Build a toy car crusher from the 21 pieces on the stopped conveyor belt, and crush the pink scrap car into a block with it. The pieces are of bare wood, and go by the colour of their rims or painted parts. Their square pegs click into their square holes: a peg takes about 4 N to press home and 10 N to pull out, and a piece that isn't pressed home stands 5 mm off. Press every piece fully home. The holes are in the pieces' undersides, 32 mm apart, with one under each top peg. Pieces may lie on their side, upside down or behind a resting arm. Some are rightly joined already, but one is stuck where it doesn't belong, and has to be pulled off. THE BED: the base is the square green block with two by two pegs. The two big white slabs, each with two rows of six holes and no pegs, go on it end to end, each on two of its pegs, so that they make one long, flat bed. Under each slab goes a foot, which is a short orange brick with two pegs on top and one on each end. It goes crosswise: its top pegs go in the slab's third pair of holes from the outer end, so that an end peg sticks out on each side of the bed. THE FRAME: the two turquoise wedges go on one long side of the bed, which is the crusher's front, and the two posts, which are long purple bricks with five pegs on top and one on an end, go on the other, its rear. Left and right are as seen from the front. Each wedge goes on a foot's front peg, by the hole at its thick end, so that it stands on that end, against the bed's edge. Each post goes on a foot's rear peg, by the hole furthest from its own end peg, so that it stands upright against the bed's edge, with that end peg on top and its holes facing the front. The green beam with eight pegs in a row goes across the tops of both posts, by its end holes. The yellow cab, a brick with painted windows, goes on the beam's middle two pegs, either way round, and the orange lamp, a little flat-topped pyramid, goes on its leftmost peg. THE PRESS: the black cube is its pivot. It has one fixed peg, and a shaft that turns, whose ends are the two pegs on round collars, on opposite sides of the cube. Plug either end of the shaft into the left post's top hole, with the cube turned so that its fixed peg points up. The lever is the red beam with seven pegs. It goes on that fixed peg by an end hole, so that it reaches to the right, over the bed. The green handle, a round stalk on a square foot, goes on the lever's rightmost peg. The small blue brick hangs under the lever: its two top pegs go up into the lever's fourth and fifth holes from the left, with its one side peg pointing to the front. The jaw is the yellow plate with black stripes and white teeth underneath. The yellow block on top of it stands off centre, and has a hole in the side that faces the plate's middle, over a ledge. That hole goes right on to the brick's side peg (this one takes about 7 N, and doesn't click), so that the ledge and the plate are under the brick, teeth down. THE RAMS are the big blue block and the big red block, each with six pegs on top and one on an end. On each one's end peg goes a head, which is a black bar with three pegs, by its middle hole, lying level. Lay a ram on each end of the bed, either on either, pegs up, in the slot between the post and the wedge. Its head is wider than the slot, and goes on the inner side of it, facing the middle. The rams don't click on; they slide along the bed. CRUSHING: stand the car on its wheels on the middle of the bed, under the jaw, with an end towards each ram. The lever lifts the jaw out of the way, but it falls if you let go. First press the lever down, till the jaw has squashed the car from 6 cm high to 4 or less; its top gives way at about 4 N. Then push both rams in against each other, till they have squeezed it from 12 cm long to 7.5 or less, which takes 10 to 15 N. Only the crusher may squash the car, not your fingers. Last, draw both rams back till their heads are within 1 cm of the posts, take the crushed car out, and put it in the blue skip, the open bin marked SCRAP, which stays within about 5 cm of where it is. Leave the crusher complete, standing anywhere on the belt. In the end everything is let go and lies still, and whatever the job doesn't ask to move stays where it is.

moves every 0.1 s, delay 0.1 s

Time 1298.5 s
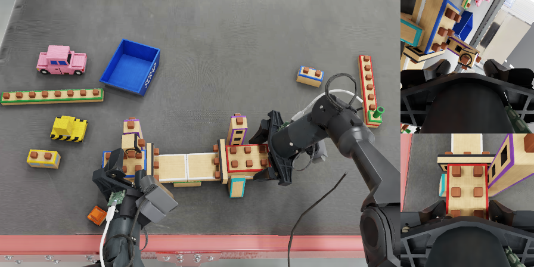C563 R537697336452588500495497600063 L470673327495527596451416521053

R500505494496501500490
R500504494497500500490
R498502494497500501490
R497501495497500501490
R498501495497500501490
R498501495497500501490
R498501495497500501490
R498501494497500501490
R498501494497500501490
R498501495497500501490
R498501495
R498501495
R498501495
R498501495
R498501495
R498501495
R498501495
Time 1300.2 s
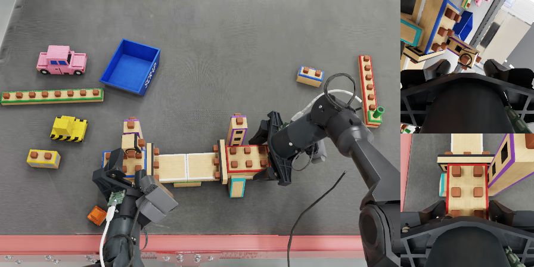C563 R537698336452588499496499600063 L470673327495527596451416521053

R498501496
R499501496
R499500496
R499500497
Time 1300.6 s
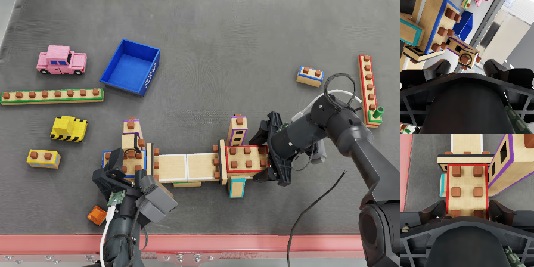C563 R537698335452588499496499600063 L470673327495527596451416521053

R499501497
R500500497
R500500497
R499500497
R499500497
R499500497
R500501497
R500501497
R503501497 L500501506
R506503498499499499490 L500503513
R508503498 L501504517
R509502498 L504504517499501500500
R508502498 L505502514
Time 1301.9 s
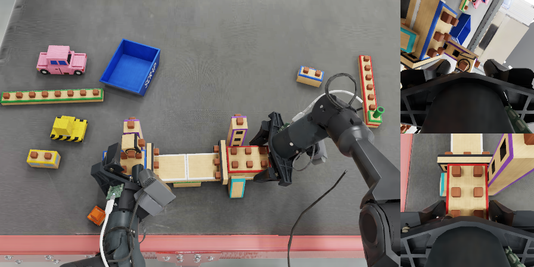C563 R538698335452587498497500600063 L468674331493526596452415520053

R506502498 L506501512
R505501498 L505500510
R504501498 L505500509500501499500
R504502498 L505499509
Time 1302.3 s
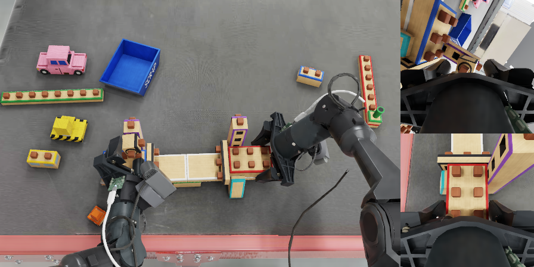C563 R538698335451587498497501600063 L468675335493527596453414521053

R504502498 L504499508
R502501498 L504498506
R499500498500499500490 L504497503
R499500497 L504496501
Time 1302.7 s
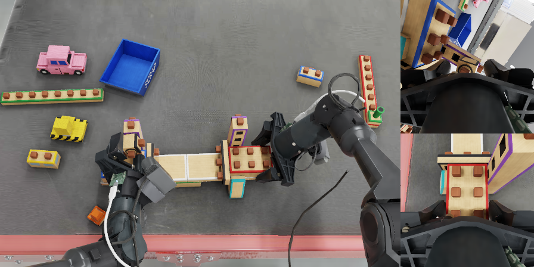C563 R538698335451587498497501600063 L468676337493526596454413521053

R500500498 L504497501
R501500498 L504497501
R501500498 L504496501
R500500498 L503496500
R500500498 L503496500
R500500498 L503496500
R501500498 L503497500
R501500498 L503497500
R500500498 L502497500
R500500498 L502497500
R500500498 L502497500
R501500498 L502497500
R501500498 L502497500
L502497500
R500500498 L501497500
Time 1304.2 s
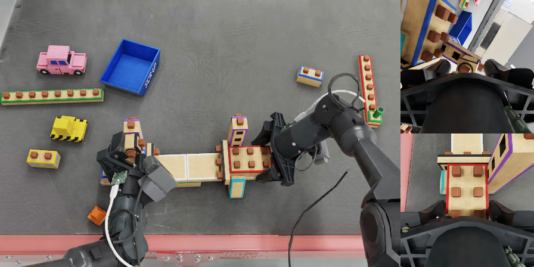C563 R538698335451587498497501600063 L469676337494527596454414521053

R500500498
R500500498
hold
R500500498500499500522 L499499500500500499495
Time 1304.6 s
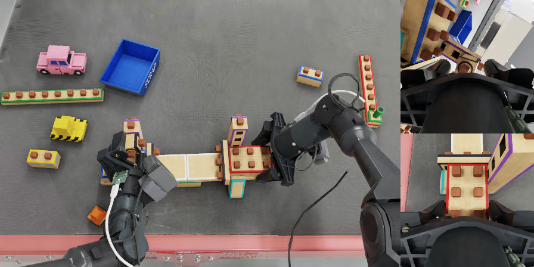C563 R538698335451587498497501600063 L470675337494527596453414521053

R500501499500499500522 L499499500500500499495
R500501499500500500518 L499499500500500499495
L499499500500500500495
L499499500500500500495
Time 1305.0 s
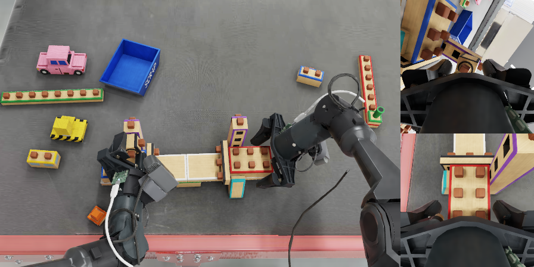C563 R538698334451587497495501600084 L470675337495527596453414521047

R501500502 L499499500500500500495
R501500502 L499500500500500500495
R501500502 L499500500500500500495
R501500502 L499499500500500500495
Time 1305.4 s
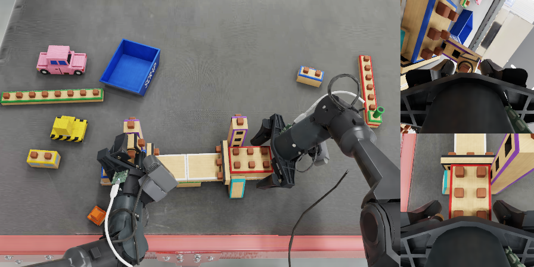C563 R538698334451587496495502600084 L470676337495527596453415522041

R500500503 L498499500501499500495
R500499503 L498499500501499500495
R501500503 L498499500501499500495
R501499503 L498499500501500500495
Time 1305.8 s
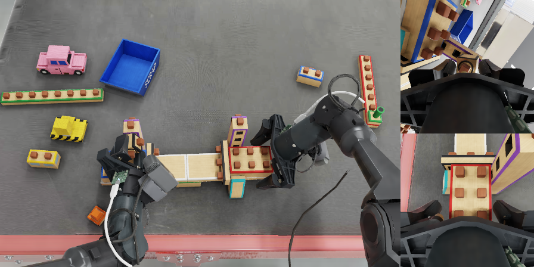C563 R538698334451587496495502600084 L470676337495527596452415522036

R501500503 L498499500501500501495
R500500503 L498500500500500501508
R507499504501501497500 L499500500501498496500
R513498505502501493500 L499500500501497491500
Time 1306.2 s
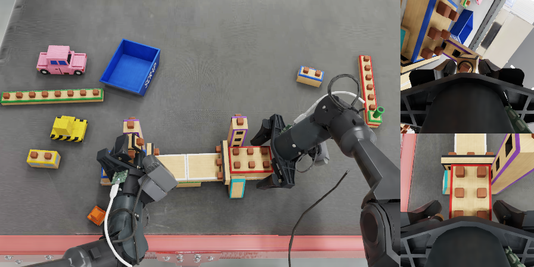C563 R538698334451587496495502600084 L470676337495527596451416521035

R518497505502501491500 L499500500501496488500
R520496506502501490500 L499500500501496487500
R521495506502501490500 L499500500501496487500
R521496507503501489500 L499500500501496487500
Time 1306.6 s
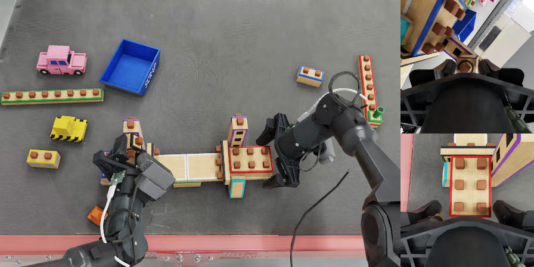C563 R542698334458591497495501600084 L470676337495527596439423519034

R522495510505500490500 L499500500501496486500
R522495514506499490500 L499500500501496485500
R522495516507497490500 L499500500501495484500
R523495517508497490500 L499500500501495483500
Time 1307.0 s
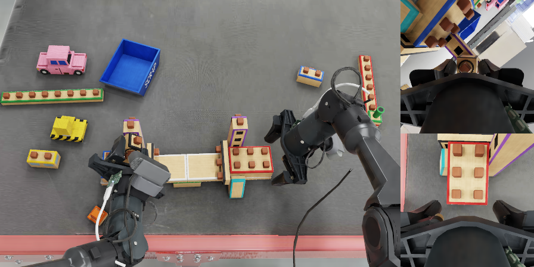C563 R548696337467594500493498600084 L470676337495527596424436514034

R522495519508495490500 L499500500501495483500
R522495522510494491500 L499500500501495483500
R522495524511493491500 L499500500501495483500
R521497525510493492500 L499500500501496483500
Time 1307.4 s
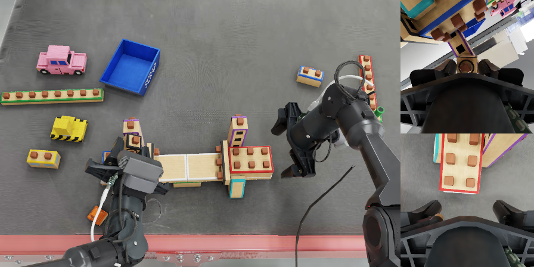C563 R552695340472596504487492599084 L469676337495527596413451509034

R521497526510493491500 L499500500501496484500
R522497527511492491500 L499500500501496486500
R523496527511492491500 L498501500500496487500
R523495528512492491500 L498500500500496487500
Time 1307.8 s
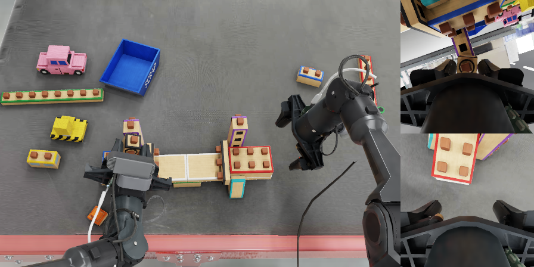C563 R556693345476597508478486597084 L469676337495527596405469503034

R528492534514490489500 L499500500501495484500
R533490540516488487500 L499500500501495480500
R538487544518485485500 L498500500500495483500
R540486545519484484500 L499501500500496488500
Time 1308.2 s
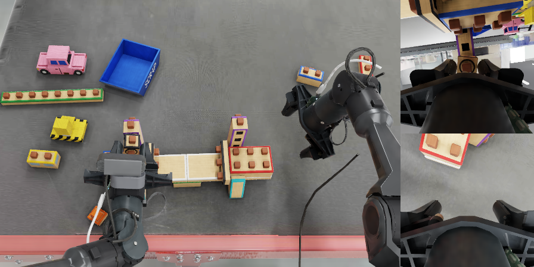C563 R562692353481597516465478591084 L469676337495527596401489498034

R531488534515489488500 L499501500501498494500
R531487534515489488495
R534484538516488487495
R530486534515491488495
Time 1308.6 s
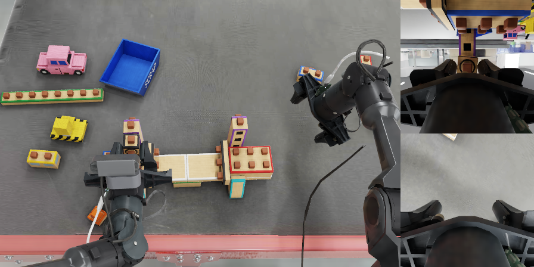C563 R569690361485596524450472582081 L469676337495527596400499495034

R533484535516490487495
R537481537517488487495
R532482533516490488495
R535480534517490488495
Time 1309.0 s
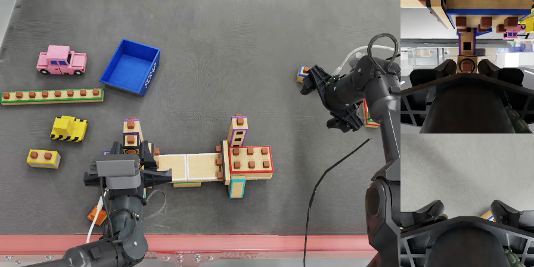C563 R578688370489594533436468570074 L469676337495526596400499495034

R537478537518488488495
R533479534517491490495
R537479534518490489495
R540478536520489488495
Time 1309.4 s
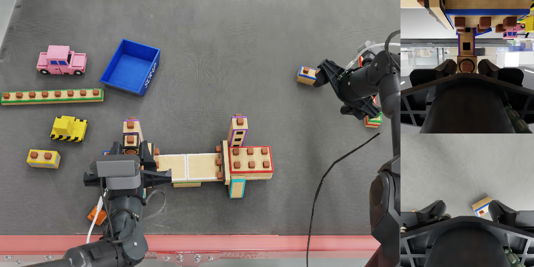C563 R584687376489592539427466559068 L469676337494526596400498495034

R535478532518492489495
R538479533519492487495
R541479535520490485495
R534479530518493487495
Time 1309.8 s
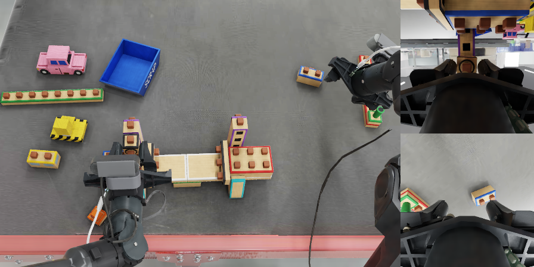C563 R592687382488588546418465545061 L469676337494526596400498495034

R538480530518493485495
R541481532519493482495
R547485535520491478500
R549487534520492477500
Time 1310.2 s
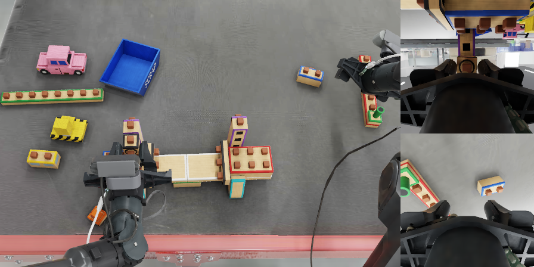C563 R601689389489584554410469530055 L469676337494526596400498495034

R539484527517495482500
R535482524516497483500
R532480523515499483500
R532480523515499483500
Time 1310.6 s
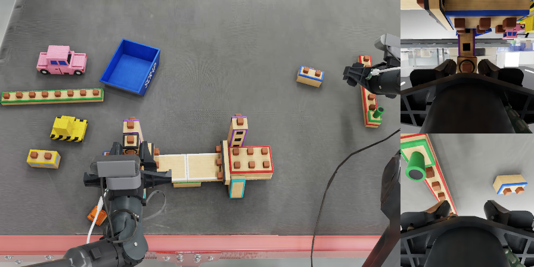C563 R609695394493580560404479517054 L469676337494526596400498495034

R530479521514500484500
R525474518513502488500
R524472516513503489500
R523472516513503489500
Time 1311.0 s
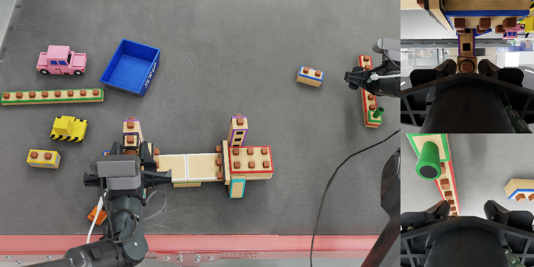C563 R612698397496578562402486511054 L469676337494526596400498495034

R524473516512502488500
R524475515512503488500
R524475514511503489500
R524473514512503489500
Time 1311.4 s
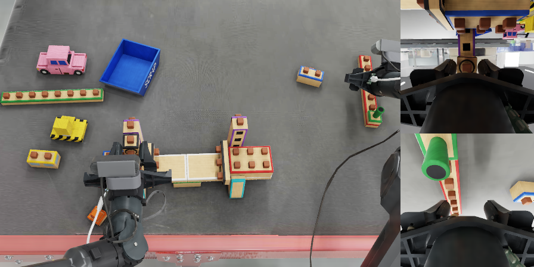C563 R614700398498577564401491508054 L469676337494526596400498495034

R522472513511503490500
R521469513511504491500
R519468512511504492500
R518467512511505492500
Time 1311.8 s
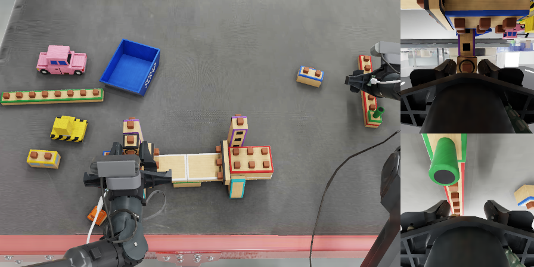C563 R615702399499577564400493507054 L469676337494526596400498495034

R519466512511505492500
R518466512511505493500
R518466512511504492500
R518467512511504492500
R518467512511505493500
R518466512511505493500
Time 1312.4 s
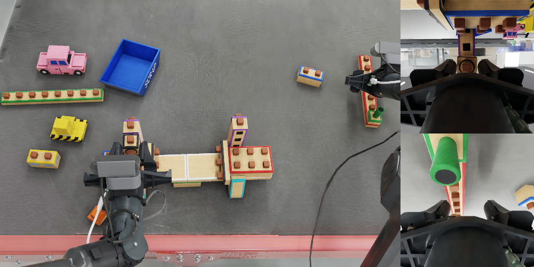C563 R615702399499577564400493506054 L469676337494526596400498495034

R518466512511505493500
R518466512511505493500
R518466512511505493500
R518466512511505493500
R516470510510504493500
R512476507508503495500
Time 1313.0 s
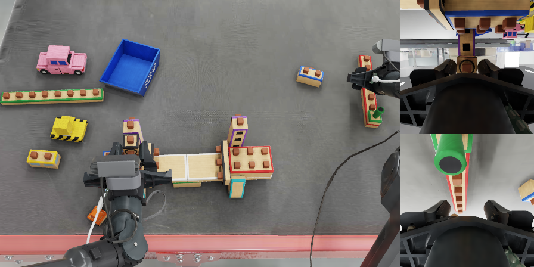C563 R618698401503573568400496508054 L469676337494526596400498495034

R507482504505502496500
R505486503504501497500
R504487503504501498500
R504487503504501497500
R504487503504501497500
R504487503503501497500
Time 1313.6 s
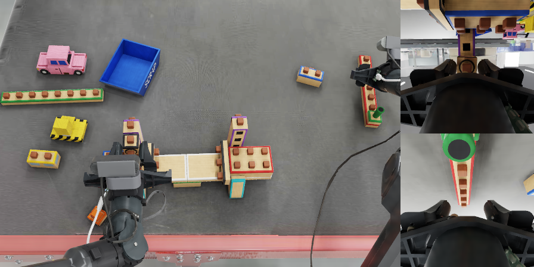C563 R619697401504572569400497509054 L469676337494526596400498495034

R503488502503501498500
R503488503503501498500
R503489502503501498500
R503489502503501498500
R503489502503501498500
R503489502503501498500
R503489502503501498500
R503489502503501498500
R503489502503501498500
R503491502502500498500
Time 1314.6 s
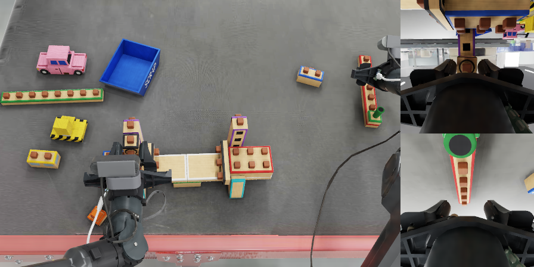C563 R619695402505571570400497510054 L469676337494526596400498495034

R502494502
R501497501
R501498501
hold
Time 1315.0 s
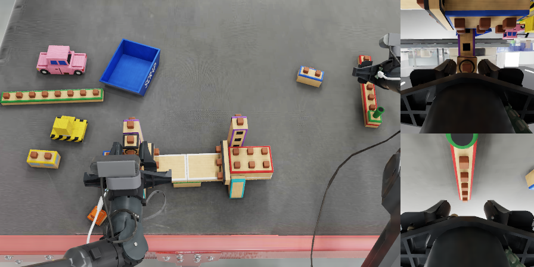C563 R619694402505570571400498510054 L469676337494526596400498495034

hold
R501504503
R502509505
R502518508
R502526509500500499500
R501524508
R499522508
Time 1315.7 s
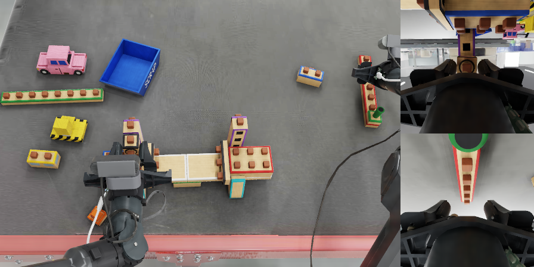C563 R621698404506570572401499510054 L469676337494526596400498495034

R498519507
R497517508
R497512506
R497511505
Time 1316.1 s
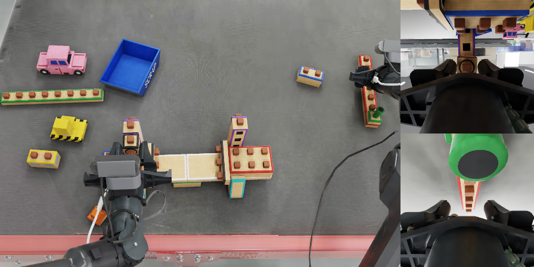C563 R622703405507570571401499511054 L469676337494526596400498495034

R496510505
R496512505
R496511504
R496511504
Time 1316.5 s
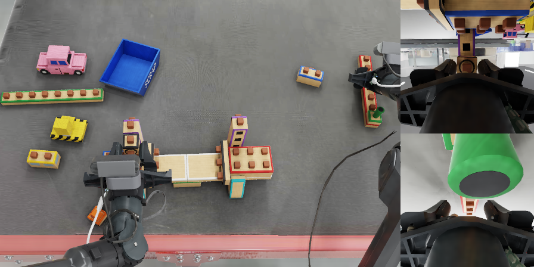C563 R622705406507569572401499511054 L469676337494526596400498495034

R496511504
R496509503
R496507503
R496505503
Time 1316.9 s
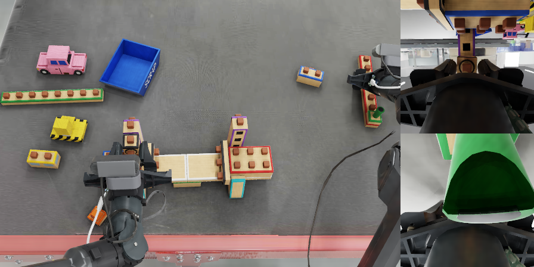C563 R622707406507570572401499511054 L469676337494526596400498495034

R496505502
R496505502
R496505502
R495505502
R495505502
R496505502
R497504501
R497504501
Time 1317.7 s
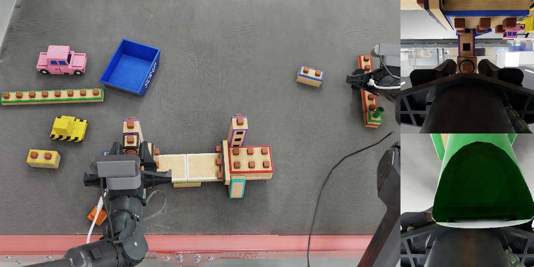C563 R621707406507569572401499511054 L469676337494526596400498495034

R497503501
R497504501
R497503501
R497503501
R497504501
R497504501
R497504501
R497504501
R496506502
R496508502499498500500
R497506502
R498503501
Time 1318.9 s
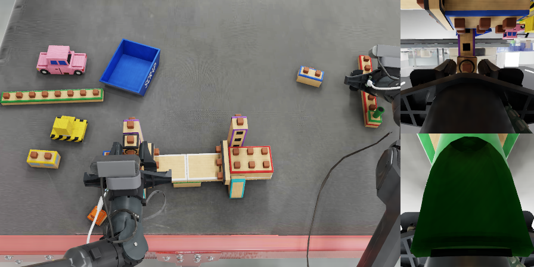C563 R621708407506570572400499510054 L469676337494526596400498495034

R498503500
R498503500
R498503500
R497503500
R497503499
R498503499
R498503499
R498503499
R498503499
R498503499
R497503499
R498503500500500501460 L500500500500500500490
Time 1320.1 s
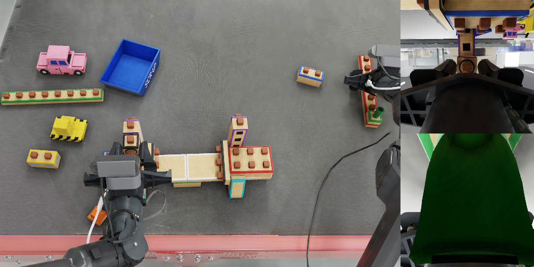C563 R621708407506569572400500509054 L469676337494526596400498495034

R498504500499500501460
R499504500499500501461 L499500500500500500470
R499504500499500501469 L499500500500500500470
R499504500499500501469 L499500500500500500470
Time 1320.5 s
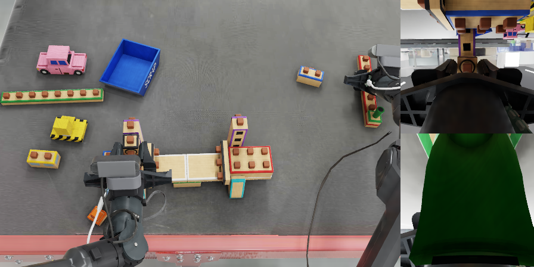C563 R621708407506569572400499509031 L469676337494526596400498495031

R499503499499500501469
R499504499
R499504499
R499504499
R499504499
R499504499
R499504499
R499503499
R499503500
R499503500
R499503499
R499503499
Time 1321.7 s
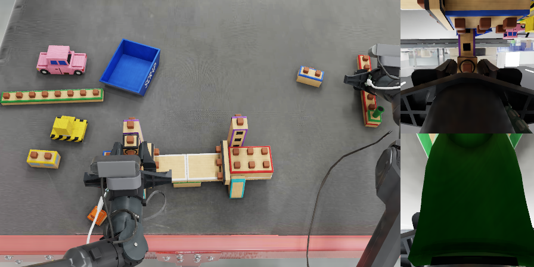C563 R621708407506569572400499509031 L469676337495526596400498495031

R499503499
R499495499
R499486499
R490476499498496499490
R482467498498493497490
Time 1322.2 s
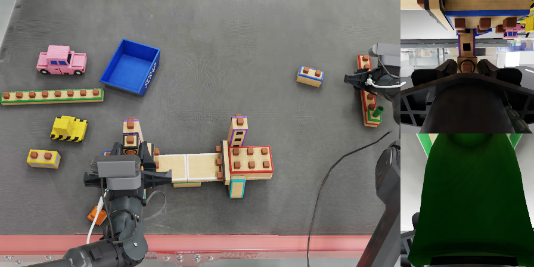C563 R620708407505570571400498509031 L469676337495526596400498495031

R471462497499490495490
R464459498500488494490
R464462497500487493490
R463469494498487493490
